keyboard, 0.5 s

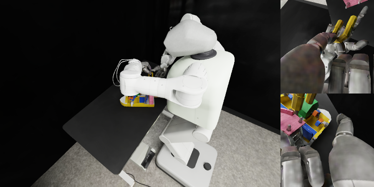R 100 770 918, -83 18 -53, -31 -93 17, 92, tips -62 -46 199, -62 -158 197, -24 -79 96, -4 -83 91, 16 -88 80. L 93 691 876, 55 83 3, -7 2 100, 8, tips -39 86 192, -40 101 192, -25 76 100, -5 79 94, 14 83 85. Camera 935, 0 74 67, 100 0 0

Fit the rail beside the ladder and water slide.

R> z3 L> d3 f13 s2 e2 j1 x8
